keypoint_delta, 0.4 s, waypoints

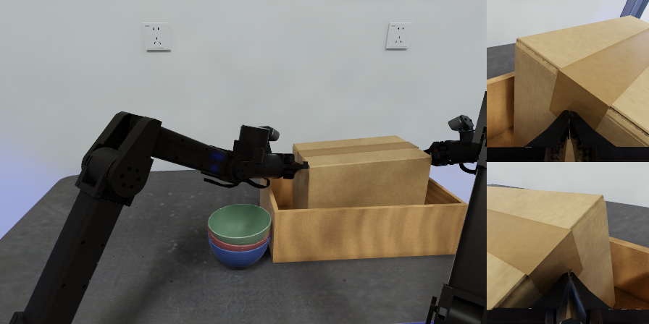R 451 319 819, -67 37 64, 74 22 64, 0. L 136 334 789, 72 27 63, 69 -26 -67, 0. Camera 521, 0 38 93, 100 0 0

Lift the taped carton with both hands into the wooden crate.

R497528497491490492489494492 L497518504501486505501486505
